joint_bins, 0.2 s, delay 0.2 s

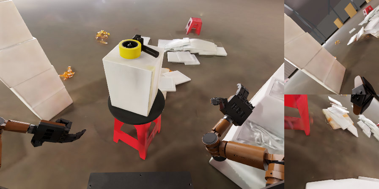R joints 113 -95 57 33 -82 -106 -27, 660 -520 49, 71 14 -69, -16 99 4, 150, tips -94 -46 167, -184 -206 116, -160 -231 111, -37 -91 43, -19 -109 36. L joints -74 -80 -147 82 -72 -107 10, 563 505 -74, 87 30 -40, 30 -95 -6, 151, tips -94 46 167, -183 207 115, -159 232 111, -37 91 43, -18 109 35. Torso joints 255. Base. Head 0 46. Camera 95 3 690, 69 -2 -72, -1 -100 1

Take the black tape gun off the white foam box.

128 128 128 128 128 128 128 255 128 128 128 128 128 128 128 128 128 128 128 128 128 128 128 128 128 128 128 128 128 128 255 128 128 128 128 128 128 128 128 128 128 128 128 128 128 128 128 135 125 129 128 128
